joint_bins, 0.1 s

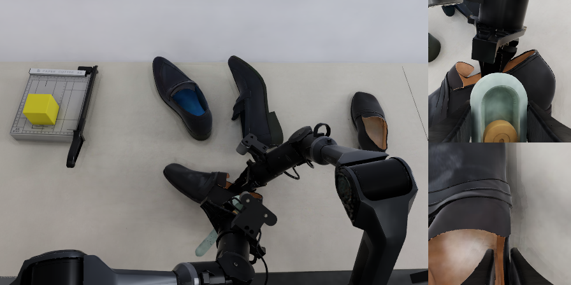R joints 12 119 -60 59 61 -79, 289 -90 40, -22 71 -66, 63 -41 -65, 13. L joints -80 109 -68 60 51 -73, 204 -81 125, 69 -17 -71, -58 -72 -39, 42. Camera -11 3 859, 47 -5 -88, -4 -100 4

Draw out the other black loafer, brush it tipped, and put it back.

128 128 128 128 128 128 0 125 138 123 137 129 121 0
